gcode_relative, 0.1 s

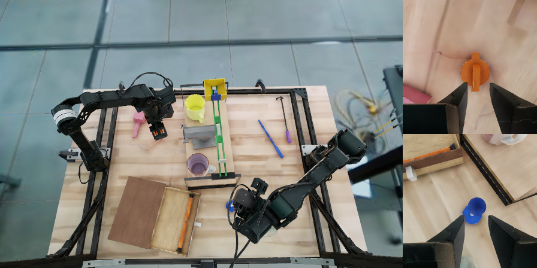R -183 -117 139, 25 44 -87, 87 -49 0, 25. L 154 212 78, 0 0 -100, -94 -35 0, 24. Camera -304 5 1036, 40 1 -92, -1 -100 -2

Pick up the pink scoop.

T1 G91 G1 X-0.2 Y0.6 Z-0.8 A0.0 B0.0 C0.0 S25.5
T2 G91 G1 X0.0 Y0.0 Z0.0 A0.0 B0.0 C0.0 S24.7
